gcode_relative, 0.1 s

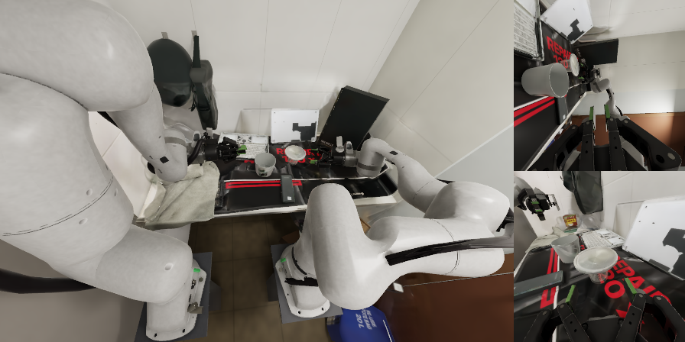R 517 -419 74, 37 90 -23, 92 -38 -2, 88. L 428 -33 225, 15 -98 -9, 3 -9 100, 22. Camera -102 -7 719, 63 -11 -77, -11 -99 5

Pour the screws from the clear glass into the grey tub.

T1 G91 G1 X0.0 Y0.8 Z-2.8 A0.5 B-0.5 C0.5 S87.6
T2 G91 G1 X-0.5 Y-1.3 Z-0.1 A-1.0 B-0.2 C0.2 S22.0
